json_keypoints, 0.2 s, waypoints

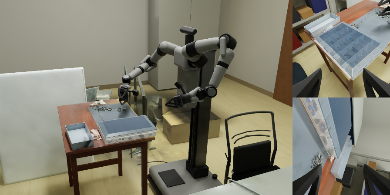R 449 -80 132, 39 85 -35, 14 32 94, 59. L 271 314 231, 75 -55 -36, -63 -77 -14, 59. Camera 911 1702 823, -32 -88 -34, -94 34 0
{"right": {"points": [401.8, -182.6, 173.9, 443.4, -93.2, 94.8, 454.3, -67.7, 168.9]}, "left": {"points": [181.2, 380.0, 274.6, 246.6, 283.6, 225.4, 296.3, 344.4, 236.3]}}

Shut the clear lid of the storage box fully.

{"done": true}
